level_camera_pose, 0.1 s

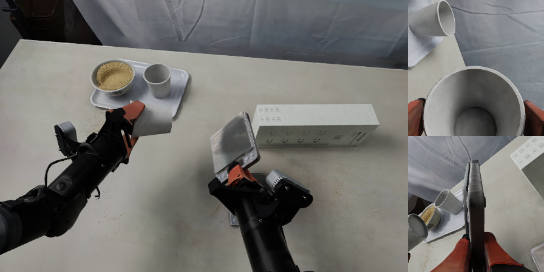R 65 469 198, -17 34 93, 76 65 -10, 11. L -140 461 300, 41 24 88, 28 -95 13, 77. Camera 642, 0 86 50, 100 0 0
R516617300483534593576565490011 L465615325541524588528405513077

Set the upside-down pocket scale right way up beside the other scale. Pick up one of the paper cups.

R511622298482538591563575481000 L464614328539520590514402516076
